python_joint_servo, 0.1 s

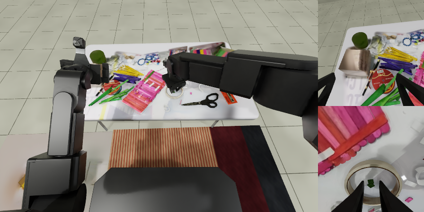R joints -60 10 90 -58 -77 -26 68, 618 -47 14, -1 0 -100, 40 -92 -1, 24. L joints 11 -10 1 103 1 0 -57, 612 275 163, 84 11 -54, 3 -99 -16, 99. Torso joints 240. Base. Camera 220 24 549, 50 0 -86, -1 -100 0
right.servo_j([-1.043, 0.172, 1.569, -1.007, -1.350, -0.457, 1.192])
right.gripper.move(0.024)
left.servo_j([0.194, -0.182, 0.013, 1.803, 0.021, -0.007, -1.003])
left.gripper.move(0.099)
torso.move(0.240)
base.move(0.000, 0.000, 0.000)

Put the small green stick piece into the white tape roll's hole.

right.servo_j([-1.082, 0.198, 1.569, -1.085, -1.350, -0.512, 1.248])
right.gripper.move(0.025)
